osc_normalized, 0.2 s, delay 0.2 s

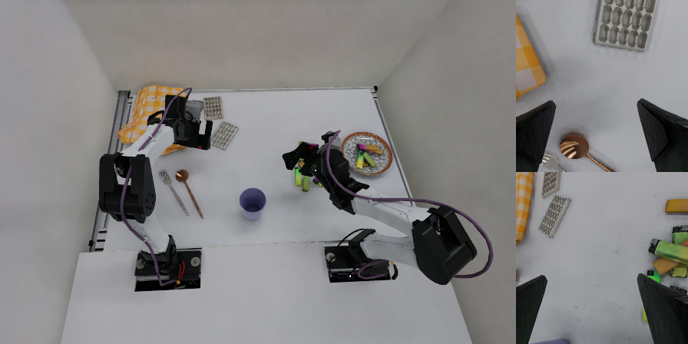R 311 -122 133, 87 35 -34, 11 -82 -56, 94. L 411 229 89, 52 -24 -82, -30 -95 9, 91. Camera -153 38 917, 47 -3 -88, -4 -100 2

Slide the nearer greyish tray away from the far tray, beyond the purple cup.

[0.000, 0.000, 0.000, 0.000, 0.000, 0.000, -0.96, 0.092, -0.070, -0.018, 0.001, -0.026, -0.223, -0.87]
